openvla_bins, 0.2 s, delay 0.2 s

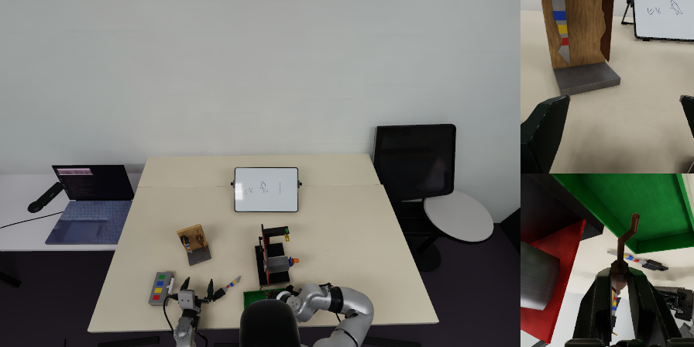R 32 408 863, -43 20 88, -48 77 -42, 11. L -219 388 933, 12 -68 73, 99 1 -15, 82. Camera 1009, -2 -67 -75

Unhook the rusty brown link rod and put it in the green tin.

129 127 128 129 127 130 0 128 128 128 128 128 128 255
